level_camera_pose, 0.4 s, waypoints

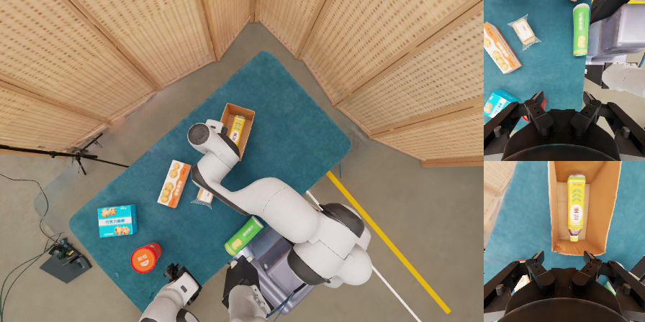R -111 1015 98, 6 100 -5, 96 -7 -29, 85. L -211 893 -395, 3 100 -2, 67 -3 -74, 85. Camera 1191, 0 100 5, 100 0 0
R472754274506600495596493471085 L447723151503600498567497426085

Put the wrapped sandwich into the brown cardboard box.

R451764238537592487587461468085
